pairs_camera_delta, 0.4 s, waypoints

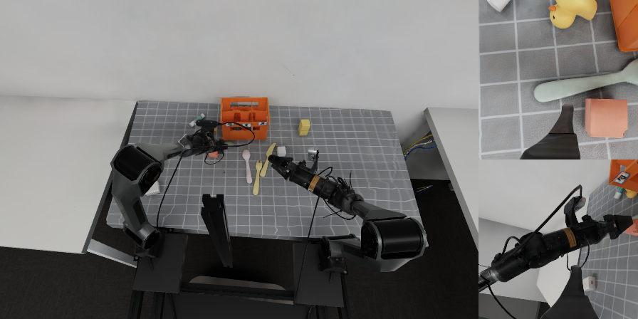R 113 7 827, -82 -44 37, 24 32 92, 60. L -110 -55 1029, 6 -1 100, 99 11 -6, 61. Camera 941, 1 -49 -87

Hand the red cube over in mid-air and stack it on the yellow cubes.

R: position x=+0 y=+0 z=+0 rotation rx=+0.1 ry=+0.0 rz=+0.0 grip=+1 | L: position x=+7 y=+0 z=+0 rotation rx=+0.7 ry=+1.3 rz=+0.7 grip=+1
